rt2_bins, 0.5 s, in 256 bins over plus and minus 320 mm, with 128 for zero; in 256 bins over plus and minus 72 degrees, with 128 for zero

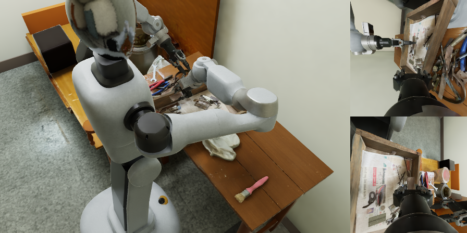R 331 167 126, -14 49 -86, -1 87 50, 31. L 443 245 179, 22 -79 -57, -15 55 -82, 50. Camera -206 -668 1130, 35 55 -76, 85 -53 0

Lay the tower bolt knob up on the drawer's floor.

0 145 109 144 198 130 132 255 124 104 130 94 120 126 129
